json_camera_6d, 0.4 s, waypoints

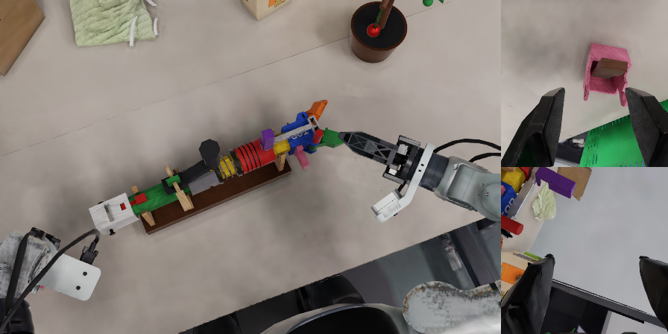R 138 -42 773, -90 -38 23, -26 3 -96, 64. L -307 141 832, -21 16 96, -38 89 -24, 44. Camera 940, 0 -30 -96
{"right": {"position": [0.138, -0.042, 0.773], "rotation": [-0.359, 0.924, 0.130, -0.264, 0.034, -0.964], "gripper": 0.064}, "left": {"position": [-0.307, 0.141, 0.832], "rotation": [0.900, 0.418, 0.128, -0.381, 0.894, -0.237], "gripper": 0.044}}

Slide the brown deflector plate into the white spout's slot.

{"right": {"position": [0.161, -0.049, 0.776], "rotation": [-0.397, 0.916, 0.056, -0.223, -0.037, -0.974], "gripper": 0.064}, "left": {"position": [-0.313, 0.154, 0.838], "rotation": [0.857, 0.500, 0.123, -0.460, 0.852, -0.251], "gripper": 0.043}}
